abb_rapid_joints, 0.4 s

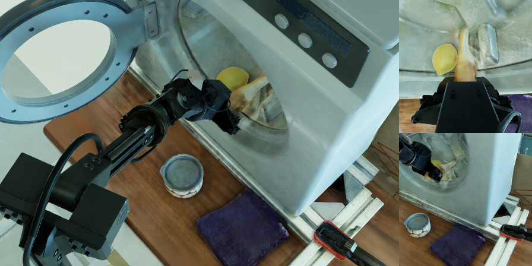R joints 24 3 38 -46 21 65, 323 103 138, 61 -2 -79, -2 -100 1, 32. Camera 27 -174 895, 29 32 -90, 75 -67 0
MoveAbsJ [23.9,2.6,38.1,-46.4,21.5,64.6], vmax, fine, tool0;
g_MoveTo 31.6;

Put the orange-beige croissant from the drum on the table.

MoveAbsJ [34.7,-9.6,48.6,-64.3,29.1,89.0], vmax, fine, tool0;
g_MoveTo 0.0;
